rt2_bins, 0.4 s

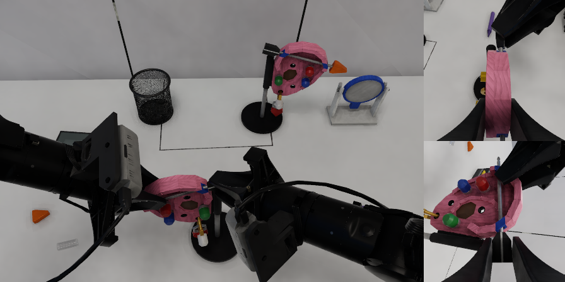R 253 -9 206, 53 78 -33, 23 24 94, 19. L 249 83 198, 12 -73 -68, -99 -17 0, 21. Camera 2 0 623, 62 0 -78, -1 -100 -1

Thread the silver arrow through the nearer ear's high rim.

0 128 128 128 127 128 128 255 128 128 128 128 127 128 162
